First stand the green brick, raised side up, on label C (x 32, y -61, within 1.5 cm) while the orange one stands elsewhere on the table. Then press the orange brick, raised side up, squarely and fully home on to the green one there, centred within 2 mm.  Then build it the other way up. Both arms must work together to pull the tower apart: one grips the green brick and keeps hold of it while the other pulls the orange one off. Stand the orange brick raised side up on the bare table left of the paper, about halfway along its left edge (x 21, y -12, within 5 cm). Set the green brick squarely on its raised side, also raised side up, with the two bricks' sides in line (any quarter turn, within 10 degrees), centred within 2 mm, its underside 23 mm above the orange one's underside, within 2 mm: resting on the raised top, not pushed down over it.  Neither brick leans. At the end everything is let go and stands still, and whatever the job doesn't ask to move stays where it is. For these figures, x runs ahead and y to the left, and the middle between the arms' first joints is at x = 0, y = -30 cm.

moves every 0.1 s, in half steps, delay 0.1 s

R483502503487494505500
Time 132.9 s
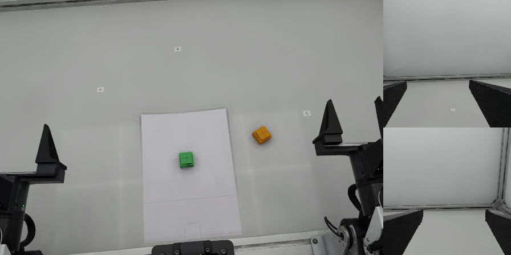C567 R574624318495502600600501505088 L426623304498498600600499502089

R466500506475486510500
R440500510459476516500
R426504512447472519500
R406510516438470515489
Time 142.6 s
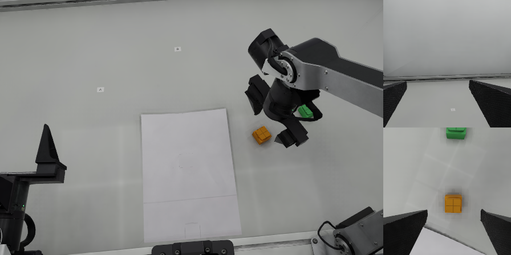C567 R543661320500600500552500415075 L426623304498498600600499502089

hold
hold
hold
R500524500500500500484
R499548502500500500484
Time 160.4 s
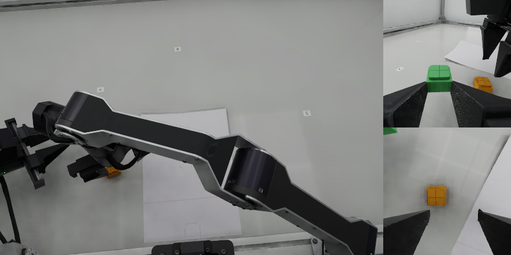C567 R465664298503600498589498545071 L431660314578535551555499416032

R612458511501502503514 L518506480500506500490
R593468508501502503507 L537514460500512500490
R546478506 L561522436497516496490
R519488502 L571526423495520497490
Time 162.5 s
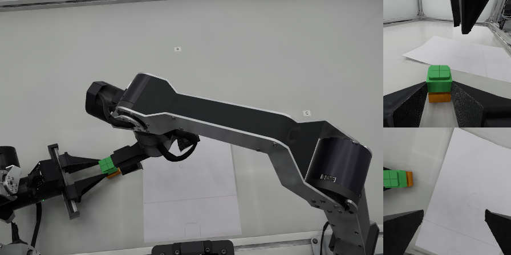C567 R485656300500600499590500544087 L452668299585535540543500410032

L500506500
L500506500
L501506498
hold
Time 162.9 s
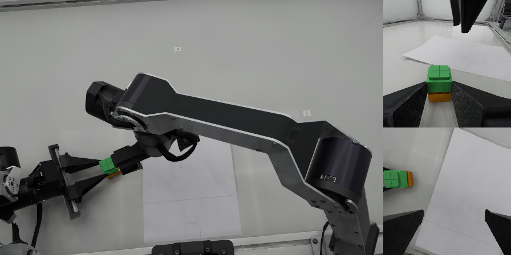C567 R485656300500600499590500544087 L452669299585535540543501410032

hold
hold
hold
L500502500497500501526
L500502500498500499526
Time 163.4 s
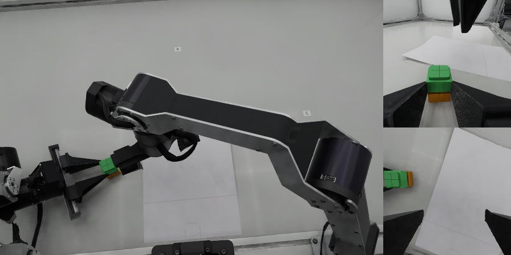C567 R485656300500600499590500544087 L452669299585534540543500410034

L500500500500500500522
L500500500500500500505
hold
hold
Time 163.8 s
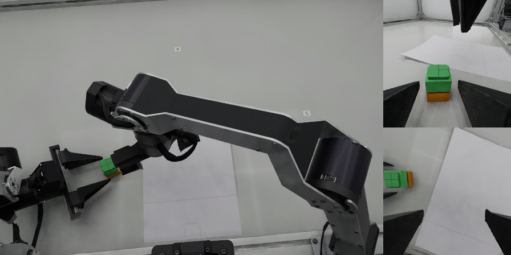C567 R485656300500600499590500544087 L453669299585534540543499410056

hold
L485494495
L472488489
L459472503498496499512
L456462515498496499512
L454456523502498501520
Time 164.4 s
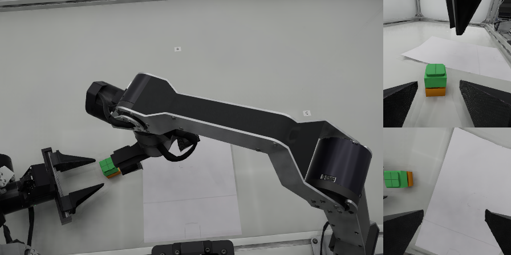C567 R485656300500600499590500544087 L449666296586534539541499409064

L456454524501498503514
L471472520501498503508
L486488511
L495498502
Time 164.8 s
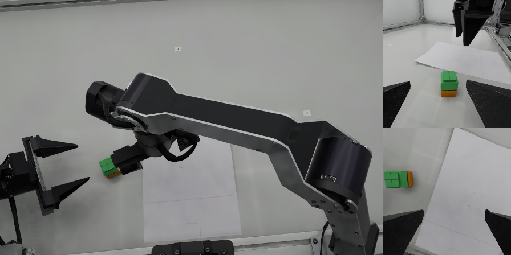C567 R485656300500600499590500544087 L442659300585535540542500409080

hold
hold
hold
hold
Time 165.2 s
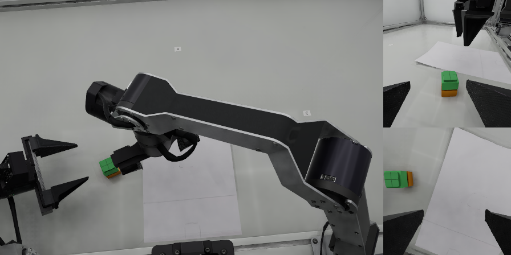C567 R485656300500600499590500544087 L442659300585535540542500409080

hold
hold
hold
hold
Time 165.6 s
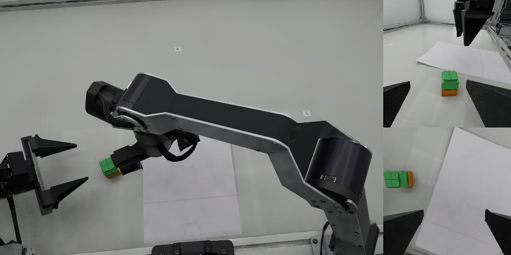C567 R485656300500600499590500544087 L442659300585535540542500409080

hold
hold
hold
hold
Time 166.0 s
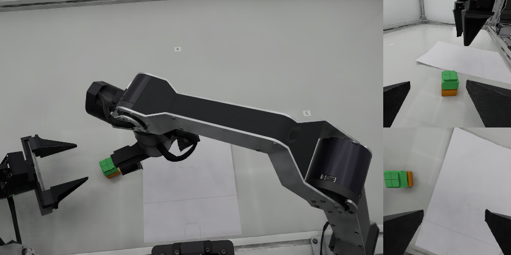C567 R485656300500600499590500544087 L442659300585535540542500409080

hold
hold
hold
hold
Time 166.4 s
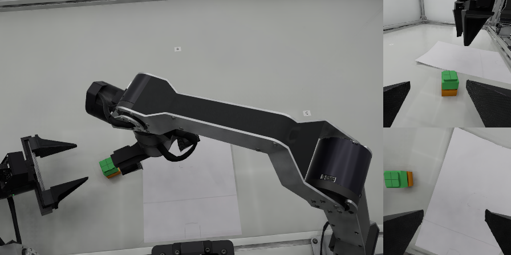C567 R485656300500600499590500544087 L442659300585535540542500409080

done
